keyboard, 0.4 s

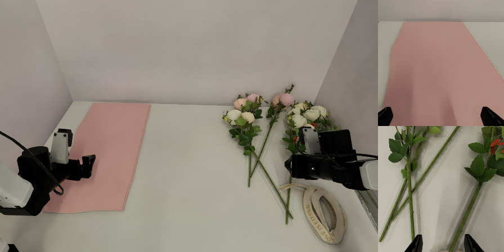R 340 605 503, -19 71 68, 98 15 12, 45. L -347 613 535, 17 37 91, 99 -5 -16, 93. Camera 691, 1 66 75, 100 -1 0

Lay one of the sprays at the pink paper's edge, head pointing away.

R> a23 f12 s6 k4 q5 j2 x17
